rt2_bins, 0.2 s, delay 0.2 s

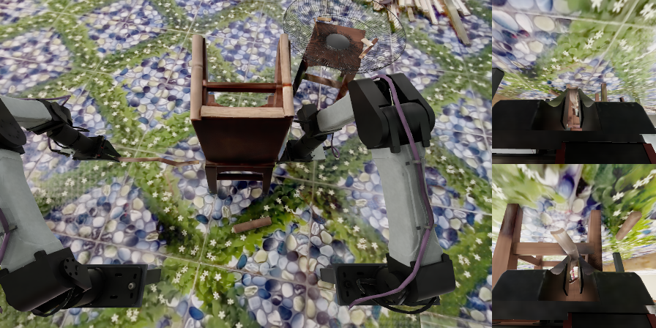R 387 -143 156, -4 30 -95, -100 -8 2, 14. L 388 455 167, -2 -24 -97, 100 -8 -1, 16. Camera 45 -2 899, 40 -2 -92, 0 -100 2

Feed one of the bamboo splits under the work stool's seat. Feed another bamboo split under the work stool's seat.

0 125 130 127 128 128 129 255 128 128 128 128 128 128 255
